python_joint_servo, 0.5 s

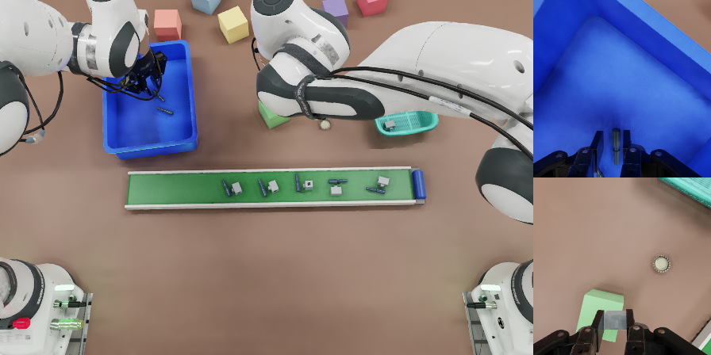R joints 63 32 -16 -98 1 128 99, 452 -34 130, 9 -9 -99, -76 -65 -1, 24. L joints -43 28 20 -122 -18 149 -55, 530 320 35, 0 0 -100, 70 -71 0, 22. Camera -86 0 1038, 34 2 -94, 0 -100 -2
right.servo_j([1.096, 0.553, -0.281, -1.708, 0.015, 2.242, 1.726])
right.gripper.move(0.024)
left.servo_j([-0.756, 0.496, 0.351, -2.135, -0.311, 2.602, -0.955])
left.gripper.move(0.022)

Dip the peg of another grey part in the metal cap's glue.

right.servo_j([1.108, 0.712, -0.273, -1.551, -0.005, 2.227, 1.729])
right.gripper.move(0.000)
